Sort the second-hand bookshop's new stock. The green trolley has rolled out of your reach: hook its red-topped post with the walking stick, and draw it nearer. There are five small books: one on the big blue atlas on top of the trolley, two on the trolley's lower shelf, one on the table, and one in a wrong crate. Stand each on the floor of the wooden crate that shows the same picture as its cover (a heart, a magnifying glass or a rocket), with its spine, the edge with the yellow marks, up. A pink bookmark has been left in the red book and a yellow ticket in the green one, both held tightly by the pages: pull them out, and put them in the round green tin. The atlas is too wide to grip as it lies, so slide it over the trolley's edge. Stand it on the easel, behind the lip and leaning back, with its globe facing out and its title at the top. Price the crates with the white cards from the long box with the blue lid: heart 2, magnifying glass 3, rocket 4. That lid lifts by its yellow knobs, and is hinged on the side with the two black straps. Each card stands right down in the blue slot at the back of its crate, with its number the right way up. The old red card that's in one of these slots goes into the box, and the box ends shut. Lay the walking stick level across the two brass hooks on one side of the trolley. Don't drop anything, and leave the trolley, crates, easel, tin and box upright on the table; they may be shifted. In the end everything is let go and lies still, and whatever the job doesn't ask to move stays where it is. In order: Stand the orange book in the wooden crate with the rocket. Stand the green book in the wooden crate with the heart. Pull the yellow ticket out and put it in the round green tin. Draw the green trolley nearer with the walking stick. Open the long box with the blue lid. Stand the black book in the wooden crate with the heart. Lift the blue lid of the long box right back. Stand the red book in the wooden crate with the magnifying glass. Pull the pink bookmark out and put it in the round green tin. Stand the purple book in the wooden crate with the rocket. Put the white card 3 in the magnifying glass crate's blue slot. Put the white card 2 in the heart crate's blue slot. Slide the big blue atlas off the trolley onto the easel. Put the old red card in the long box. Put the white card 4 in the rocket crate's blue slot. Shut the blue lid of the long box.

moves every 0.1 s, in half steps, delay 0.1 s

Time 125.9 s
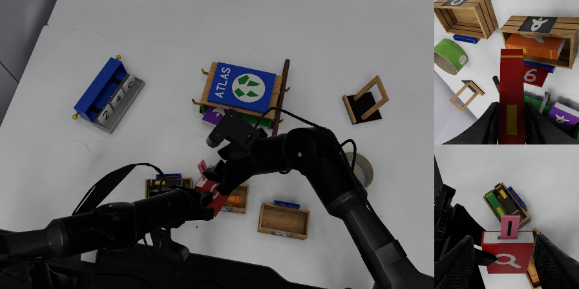C567 R498672311439578515550523583046 L494694302558571540419546536020

hold
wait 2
R496508501
R491516504
R485528505500502500500
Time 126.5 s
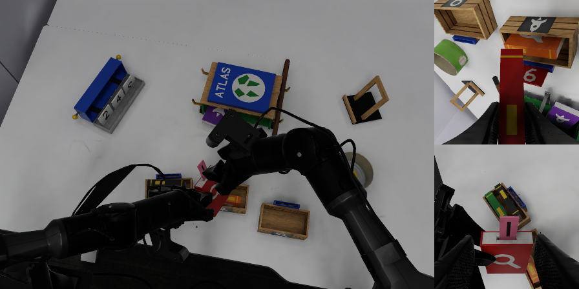C567 R497672311439578515550523583046 L494694302557571540419545537020

R481538506
R486534503
R486532501496502501500
R486528499
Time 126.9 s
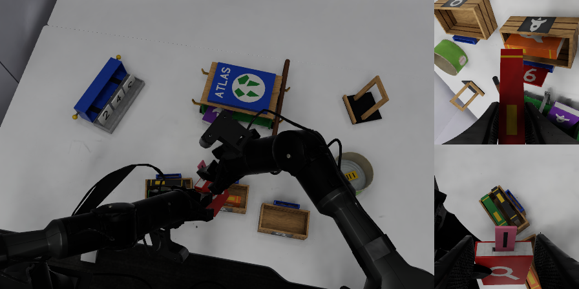C567 R495677313439578517551522583046 L494694302557571540419545537020

R484528499
R486526499
R489520498
R489518496
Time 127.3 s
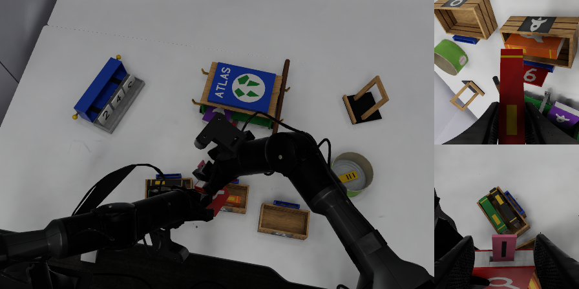C567 R492680314439578517552523583046 L494694302557571540419545537020

R489518496
R489520496
R489520496
R493516495
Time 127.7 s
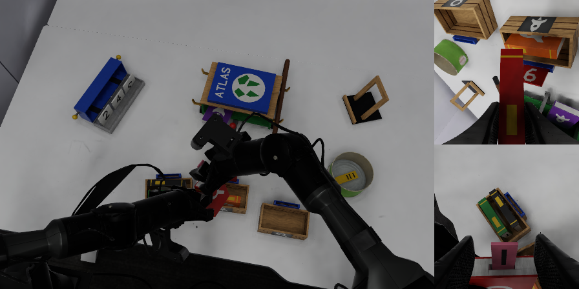C567 R491682314439578517552523583046 L494694302557571540419545537020

R497510494
R499508494
R499508492
R499506494498500500460
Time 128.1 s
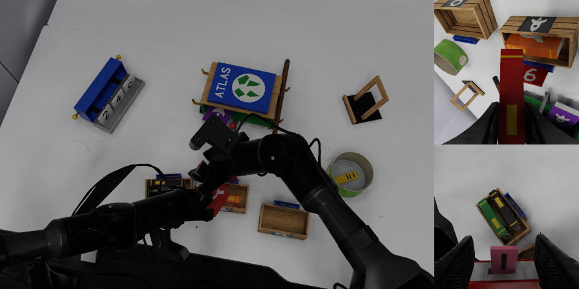C567 R490683314439578517552523583046 L494694302557571540419545537020

R499506494498500500460
R499504494498500500471
R501504496498500500482
R501502496498500500482
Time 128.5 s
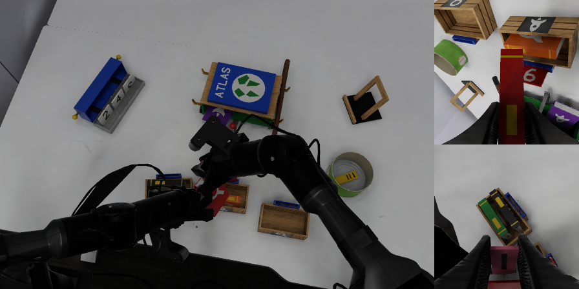C567 R490683314439577517552523582019 L494694302557572540418545537020

R501502496498500500482
R501502496
R501502496
R501502496
R502502498
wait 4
R498498500
R496492503
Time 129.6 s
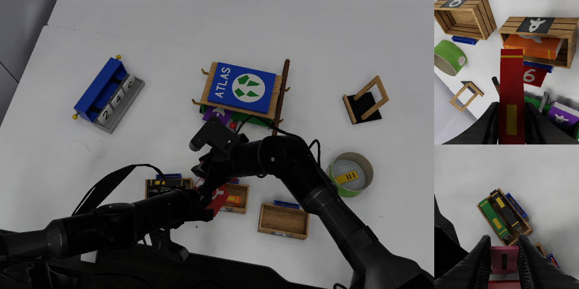C567 R490683314439577517552524582019 L494694302557572540418544537020

R494482509
R490472512
R486456521
R481442528
R479438528 L498506498
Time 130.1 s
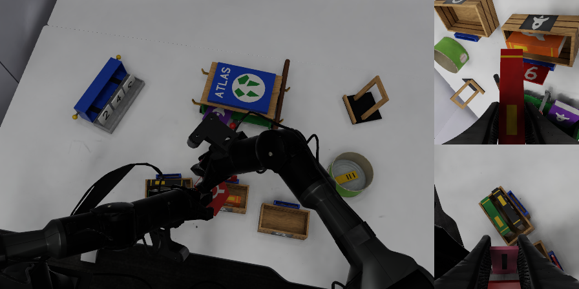C567 R490682314440579513552525582019 L494693303558571541419546536020

R477436529507500505490 L497512496
R478442524509502506490 L499516492501504508490
R478444523512504510490 L498518490501504508490
R480446522515506513490 L496518491500504508490
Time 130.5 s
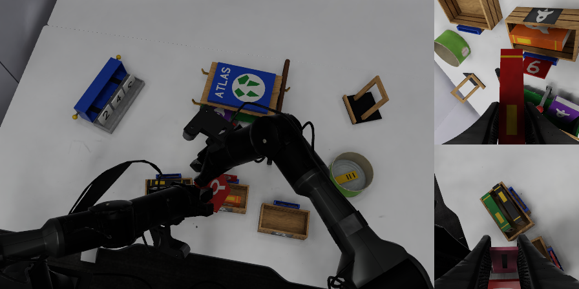C567 R489681315444582508551526582019 L494691304559569542419548534020

R478446523515506513490 L496520491500504508490
R478448523515506513490 L496520491500506508490
R478448523515506513490 L496520491500504508490
R479450520515504513490 L496522489500504508490
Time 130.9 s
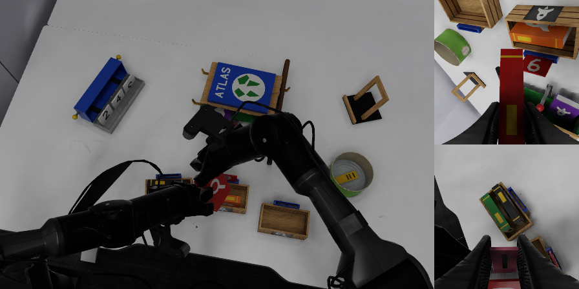C567 R489680316444582509551526582019 L494691304559569542419548535020

R479452520515504513490 L498522488500504508490
R481456518512504512490 L498522488498504509490
R493484507505502503490 L497510496
R504510501 L494502503
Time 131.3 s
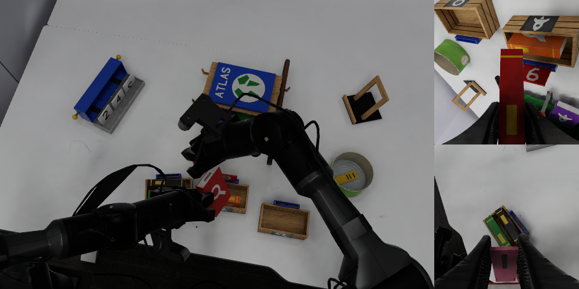C567 R486672318438576516551524582019 L495693302558571540419544538020

R510518498497498494490 L495500505
R510516498497498494490 L495500505
R508516499497498494490 L495500505
R506516497 L495500505
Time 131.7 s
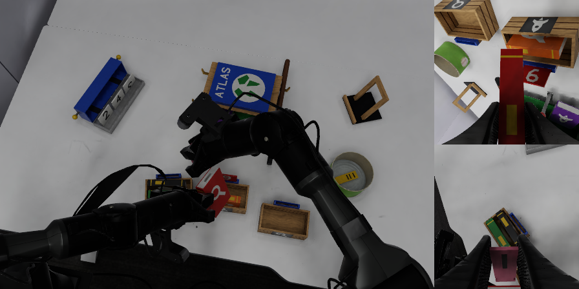C567 R485671318437576516551525582019 L494694302558572539419544538020

R506514497 L496498503
R504510497
R502506498
R502504498
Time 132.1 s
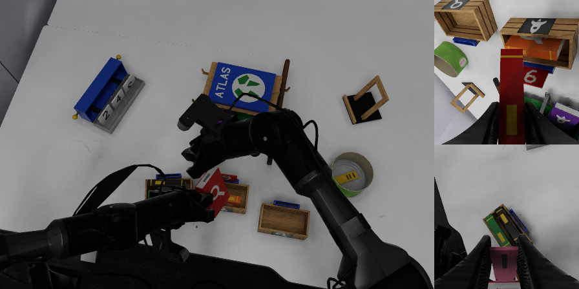C567 R486673318438577515551524582019 L494694302557572539418544537020

hold
hold
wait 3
R516492521508502499490 L506498501493494497490
R530486541514502497490 L511498504487486494490
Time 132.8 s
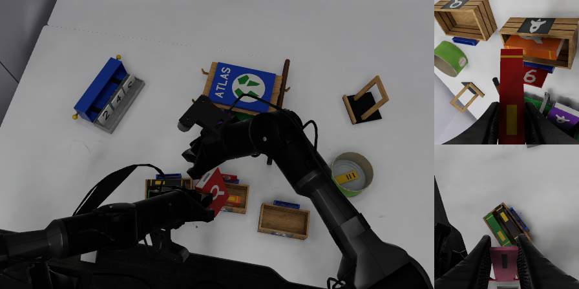C567 R486673318439578515551524583019 L494694302557572539418544537020

R548482560519502494490 L517494505482480491490
R558476570523504494490 L522494506478476490490
R564478567523502492490 L523498504475476488490
R565482565521502492490 L523500504475476488490
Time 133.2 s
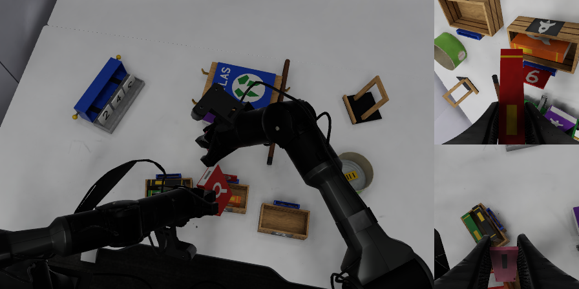C567 R494672326442578522552515584019 L496693303556573539417551524020

R568488560521502490490 L523500504475476488490
R570492558520502488490 L523500504474476491490
R573500551517500484490 L525500503474476491490
R576504547515498485490 L525500501474478491490
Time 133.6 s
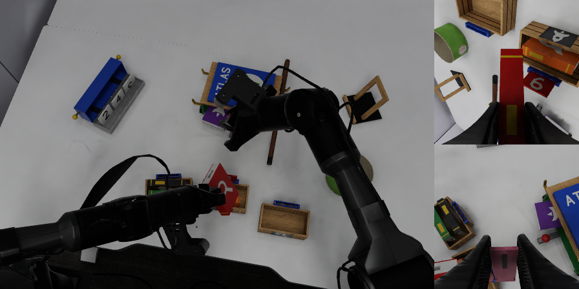C567 R505672335447579530553504584019 L499692303556575536418557507020

R577512540513498483490 L525500501474478491490
R578516534511498482490 L527500501473478489490
R577524528506496480490 L526502499473476489490
R577532522504496479490 L526502499474476491490
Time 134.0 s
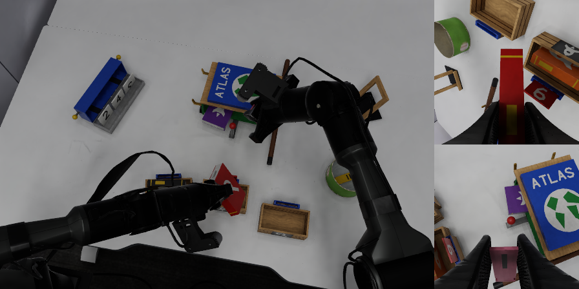C567 R517675341455582534552493585019 L502692303556577533422561489020

R578540514500494480490 L528502499474478491490
R576544506498494480490 L528504497474478491490
R575548500496492480490 L528504497474478491490
R575550496494492479490 L528504497472478491490
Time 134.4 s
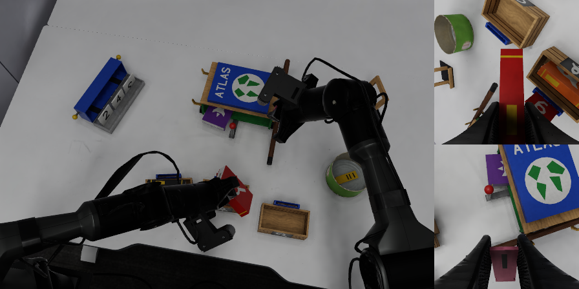C567 R530681343463587533548487587019 L506692302555578529427562472020

R571550491492492481490 L530504496472478491490
R571552487490492481490 L530506496472478491490
R570552481488490482490 L532508496472480491490
R569552479488490482490 L532508496472480493490
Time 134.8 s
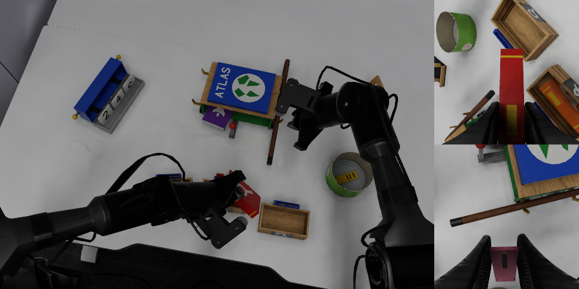C567 R541690341471592527541486590019 L510692302556579524434560455020

R569552475486488482490 L532508496472480493490
R568552473487488484490 L531508494470478493490
R569550469487488484490 L531510494470478493490
R569548467485488487490 L531510494470478493490
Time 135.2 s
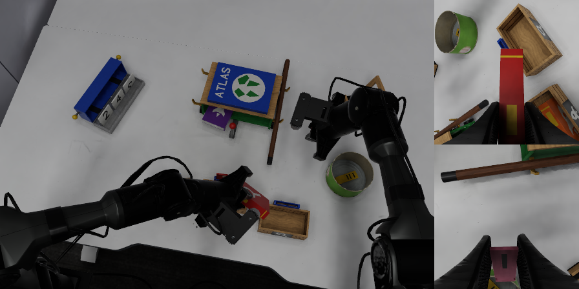C567 R552698338478596519534489593019 L514693301556581518441554440020

R569546465485488487490 L533512494470480493490
R568544463485486487490 L533512494470480493490
R570542462485486487490 L533514494471480495490
R570540460486486488490 L533514492471480495490
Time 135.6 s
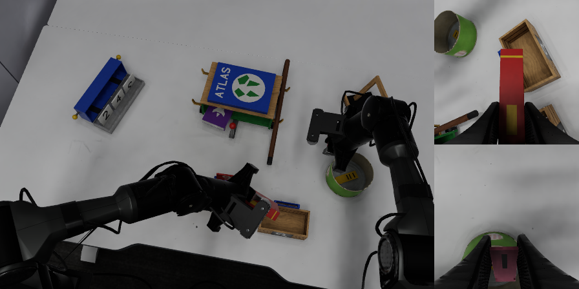C567 R563706332485598511526494596019 L519695299557581511450546427020

R570536462486488488490 L539520491466476494490
R568532463486488490490 L545524490460474495490
R546520475491492494490 L551530488457472496490
R524510485495496497490 L551532488455472496490
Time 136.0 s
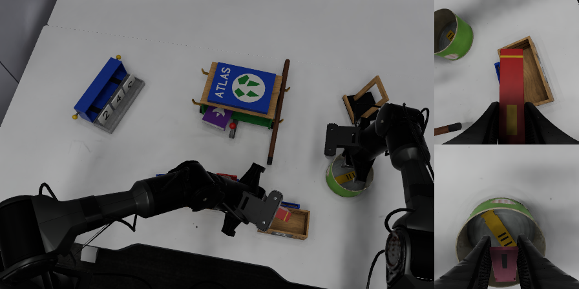C567 R574711326490599503519499598019 L525698298558581504460532414020

R507504495 L535524491467480498490
R504502497 L529522492473482499490
L527522493475484499490
L528522495475484499490
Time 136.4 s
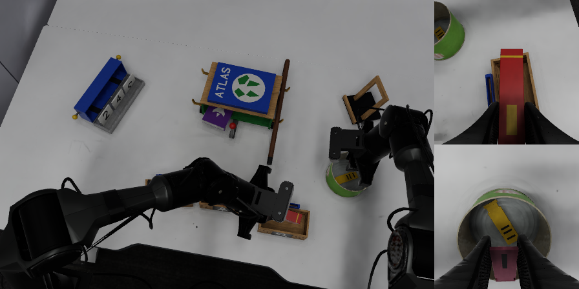C567 R576712325491600501517500598019 L530703296559581496471517406020

L523520494478486500490
L518514497484490501490
L516512497488492500490
L516512497488492500490
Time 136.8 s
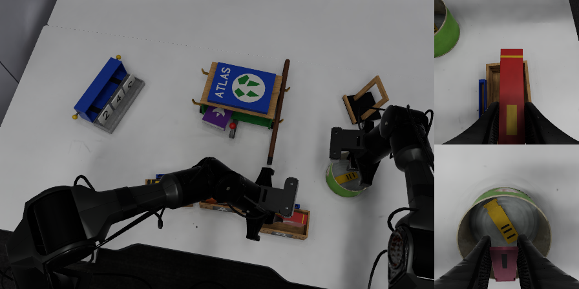C567 R576712325491600501518500598019 L533706295559580492477507403020

L515514495486490501490
L515516495486490501490
L513514495488492500490
L512508498492494500490
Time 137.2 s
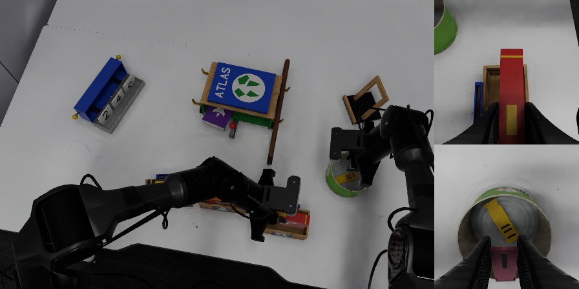C567 R576712325491600501518500598019 L535707295559580490480502402020

L508504499494496499490
L506502501
L506502501
L504502499
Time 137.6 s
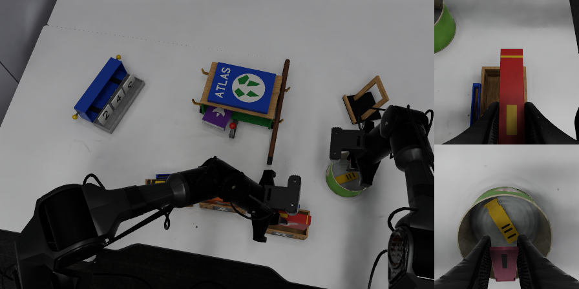C567 R576712325491600501518500598019 L536708295559580489482500402020

hold
hold
hold
hold
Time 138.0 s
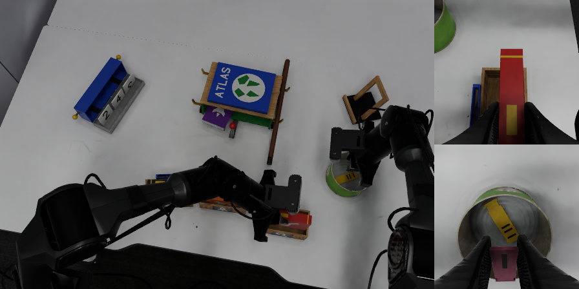C567 R576712325491600501518500598019 L536708295559580489483499402020

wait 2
R500510500 L501504504
R500520502 L501510504
R501538504 L501524506502500500490
R500552508 L503534506
R500538510 L501528506
R500536512506500499490 L497532505
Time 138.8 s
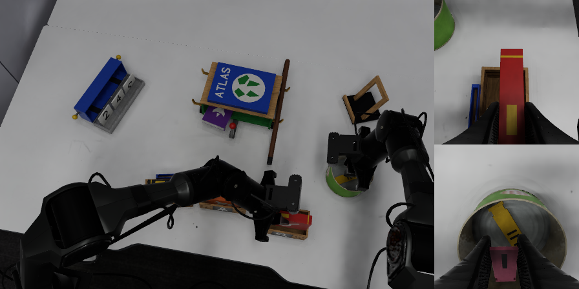C567 R576718324491600498518503598019 L537711295560579488484497401020

R500534512506500499490 L496532503
R500536510506498501490 L496534503506500501490
R500528510506498501490 L494528503
R500522510 L494524503
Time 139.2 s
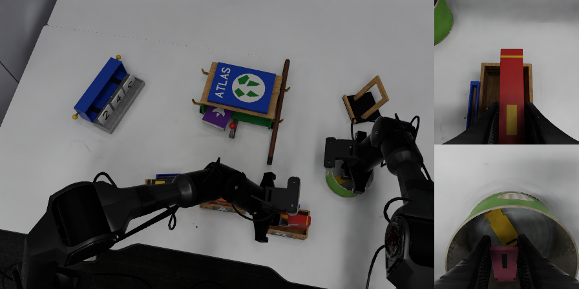C567 R576724324491600499518503598019 L537715296560579489484498401020

R498518511 L494522503
R498518511 L494522503
R498516511 L494522501
R498510511 L494522501
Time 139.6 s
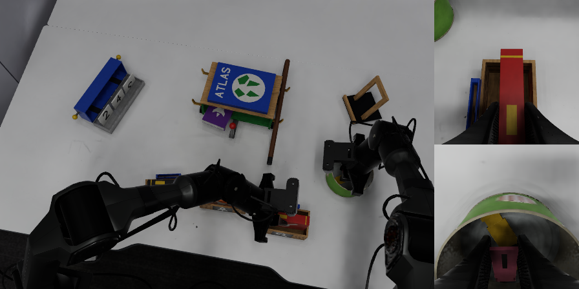C567 R576727324491600499517503598019 L537717296560579490484499401020

R498504509 L494524501
R498500509 L494520501
R498500509 L494518503
R498500509504500501514 L494512503
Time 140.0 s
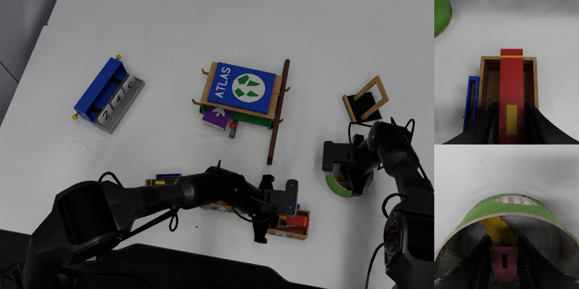C567 R577728324491600499517503598019 L537719296560579490484499401020

R498500509504500501512 L494510501
R497500507504502501509 L494510501
R497500505 L492510501
L494508501
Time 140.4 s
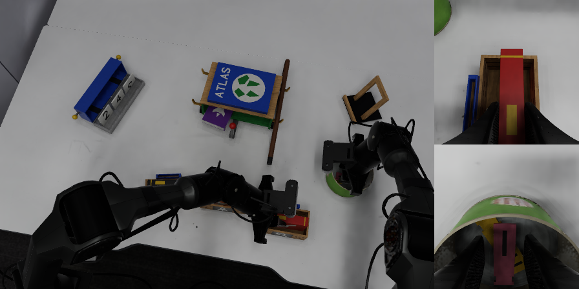C567 R576729325491600501517501598030 L537720296560579490484499401020

L496504501
hold
hold
L500500500500500500514
L500500500500500500505
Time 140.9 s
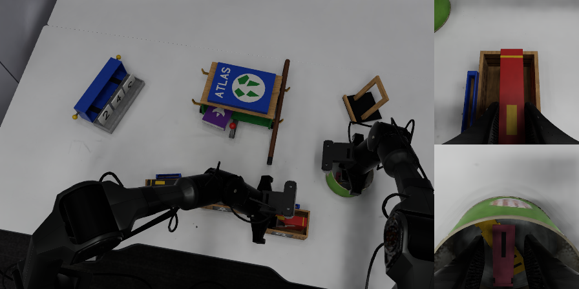C567 R576729325491600501518501598030 L536721296560580490484500401021

hold
hold
hold
hold
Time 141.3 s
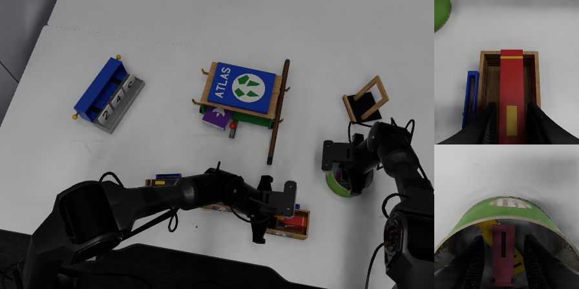C567 R576729325491600501518501598030 L536721296560580490484500401025

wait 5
R500478500 L500482500
R500456498 L500462500
R500430498 L500452498
R500414500 L502444498
R502420500 L502452498
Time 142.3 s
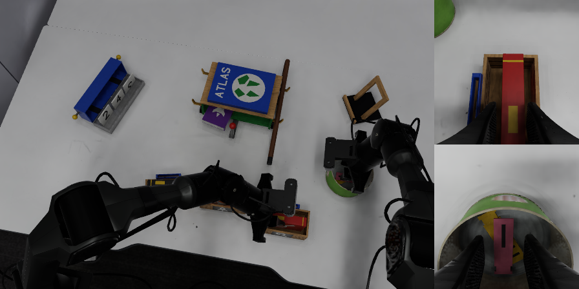C567 R576722325491600502518499598030 L536717296560580491485500401025

R502436500 L498466509502498500500
R504450497 L494476520504492497500
R504468497 L482478546509482494506
R504482499 L474478568513474493506
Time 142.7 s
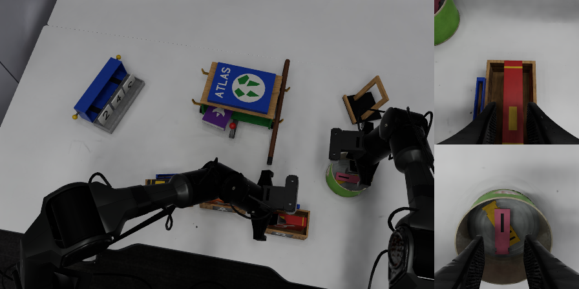C567 R576713325490599502518499598030 L535713297560580492486501401026

R504490499 L467480582517468491507
R504492499 L463480584517466491500
R504492501 L463478582517466491506
R504492501 L462476580514466489505
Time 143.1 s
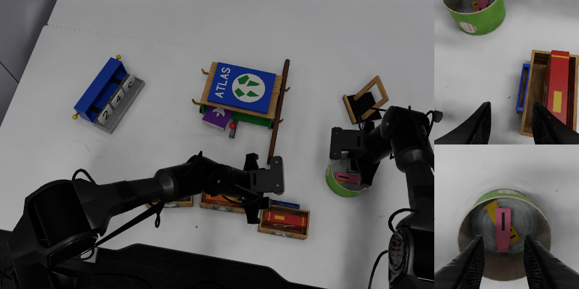C567 R576712325490599502518500598030 L530710309563577509503509400035

R502494500 L460476579514466489507
L460476577514466487505
L457476575512466488507
L455476576512466486505
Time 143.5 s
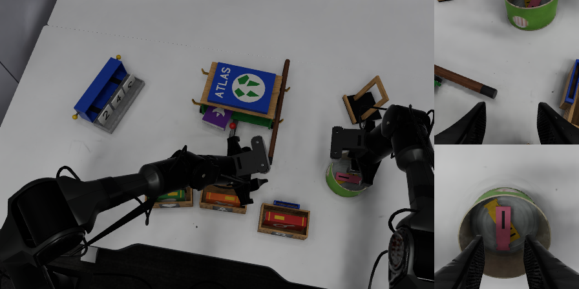C567 R576711325490600502518500598030 L524708322564572526523515404044

L455476572512466486507
L454476568512466486505
L451474566511464484507
L448474569511462482505
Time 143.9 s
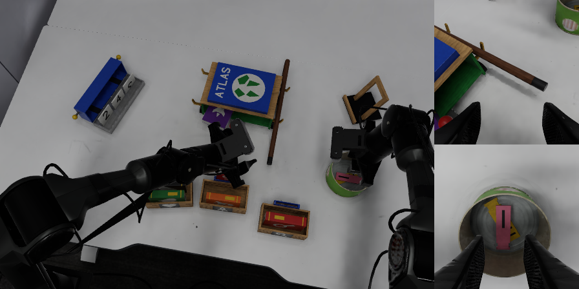C567 R576711325491600502518500598030 L516705333562566542541519411053

L463478552508472486500
L461480550507472484505
L455478551509470482505
L446478557510466478507
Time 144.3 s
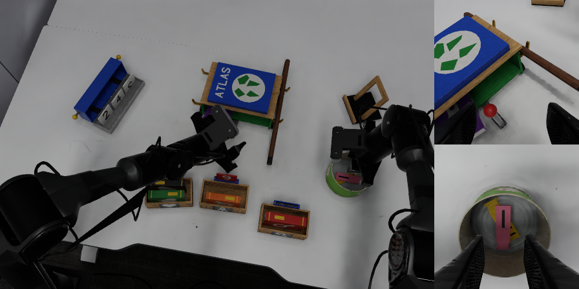C567 R576711325491600502518500598030 L509703343558560555558518420060

L440478560512464477505
L438480559512464475508
L435484555510464476506
L436504547507464474509
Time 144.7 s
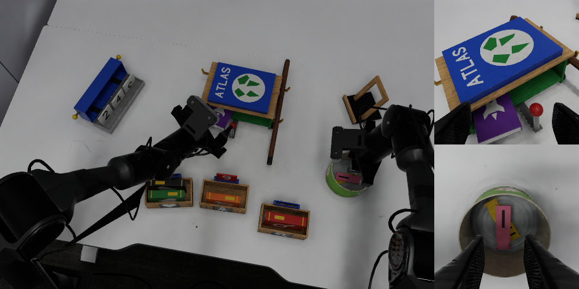C567 R576711325491600502518500598030 L500702351552552568573515433068

L440524540503464473506
L464552515496474480509
L487566496492484487506
L499566486489492494500
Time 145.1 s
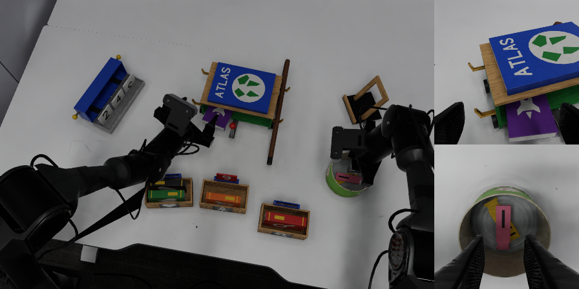C567 R576711325491600502518500598030 L489706358542545579587505451081

L509556482491498496500
L510536486493500497500
L512528486496502499500
L515524485496504501500
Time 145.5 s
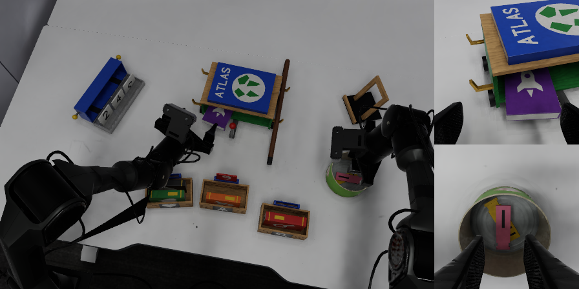C567 R576711325491600502518500598030 L489715356540549578589500454082

L515524483496504501500
L513524483496504501500
L513522485496504501500
L512520486
